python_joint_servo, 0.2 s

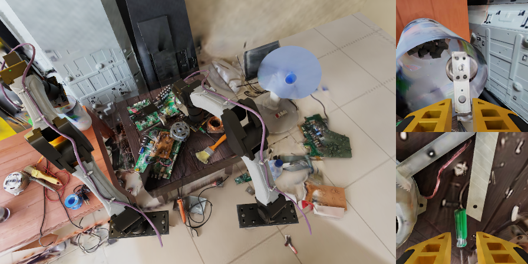R joints 33 128 102 -64 7 -9, 374 -13 28, 7 -10 -99, 67 -73 12, 19. L joints 34 131 136 -74 11 -77, 448 493 174, 40 4 -92, 87 31 39, 14. Camera -97 14 843, 47 -2 -88, -8 -100 -2
right.servo_j([0.575, 2.239, 1.787, -1.110, 0.122, -0.165])
right.gripper.move(0.019)
left.servo_j([0.590, 2.288, 2.379, -1.289, 0.189, -1.336])
left.gripper.move(0.014)

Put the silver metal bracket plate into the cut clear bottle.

right.servo_j([0.575, 2.240, 1.787, -1.107, 0.124, -0.161])
left.servo_j([0.592, 2.286, 2.369, -1.298, 0.194, -1.334])
left.gripper.move(0.000)
